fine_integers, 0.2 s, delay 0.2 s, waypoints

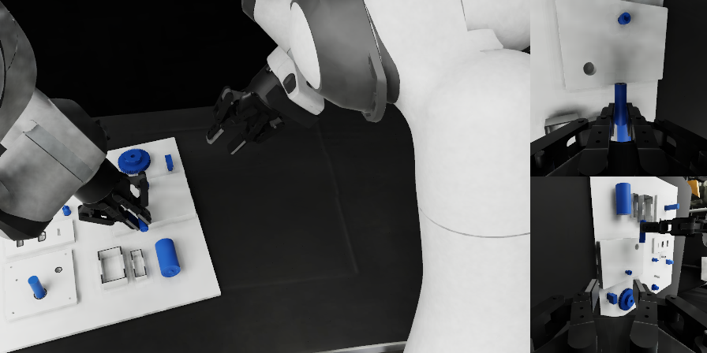R 538 -43 140, -9 69 -72, -7 72 69, 40. L 442 118 71, 4 -41 -91, 13 -90 41, 13. Camera -200 -7 858, 66 -9 -74, -14 -99 0
53825,-4334,14034,1592,-28577,-11487,3996,44248,11766,7112,27092,1916,138,1306

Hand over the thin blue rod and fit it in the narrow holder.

53328,-4741,14628,1937,-28500,-11825,4011,39579,11978,6815,30489,2397,202,0
